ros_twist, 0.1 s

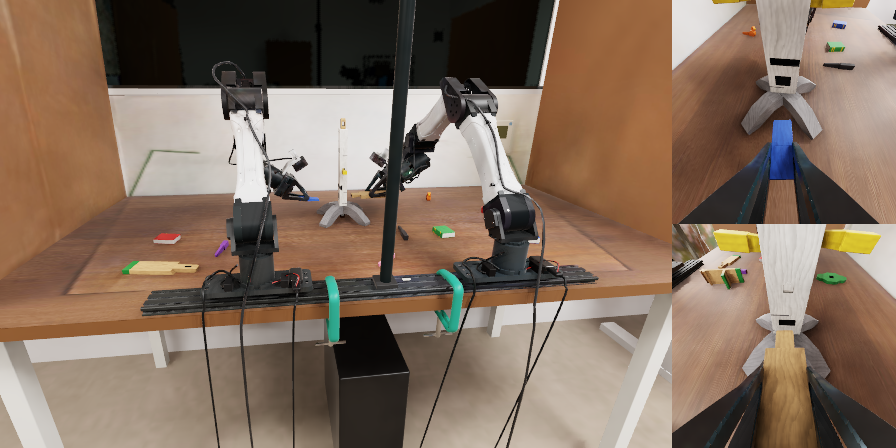R 433 -57 83, -3 86 -50, 100 4 1, 44. L 425 146 78, 7 -83 -56, -100 -9 1, 21. Camera -597 174 378, 93 -11 -36, -12 -99 0

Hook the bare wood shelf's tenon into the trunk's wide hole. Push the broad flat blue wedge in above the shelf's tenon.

right_twist: {linear: {x: 0.000, y: 0.000, z: 0.000}, angular: {x: 0.00, y: 0.00, z: 0.00}}
right_gripper: {position: 0.032}
left_twist: {linear: {x: -0.005, y: -0.035, z: 0.001}, angular: {x: 0.00, y: -0.02, z: -0.07}}
left_gripper: {position: 0.010}
